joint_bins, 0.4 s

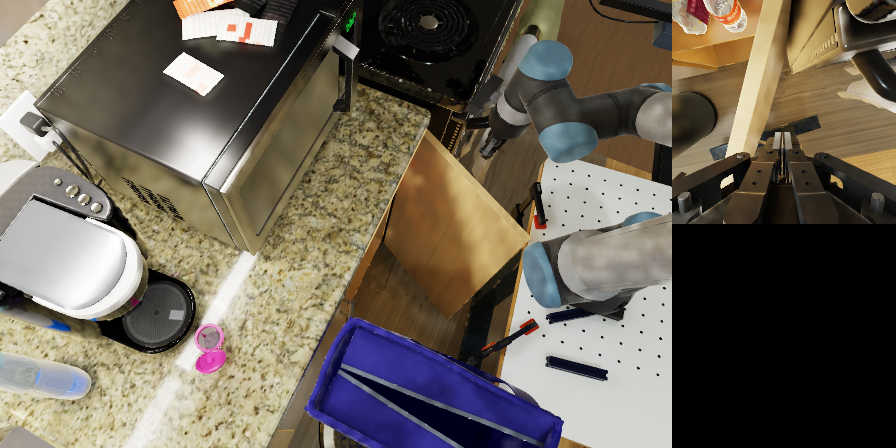R joints -237 -102 144 -134 -89 -38, 287 -183 441, 4 -2 -100, -31 -95 0, 1. Camera 412 457 1310, 14 -38 -91, -94 -34 0

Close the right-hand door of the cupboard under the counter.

129 142 135 107 128 129 0
